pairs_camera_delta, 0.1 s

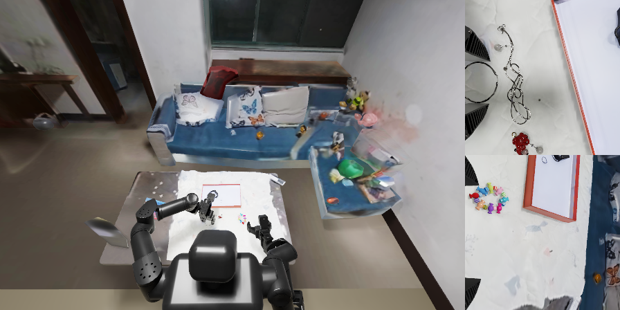R 151 419 1156, -15 -16 98, 98 -11 14, 94. L -168 464 1262, -1 67 74, 97 20 -17, 49. Camera 1259, 2 -67 -74

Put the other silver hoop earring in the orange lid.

L: position x=-1 y=-20 z=-24 rotation rx=+0.0 ry=-0.1 rz=+0.0 grip=-13
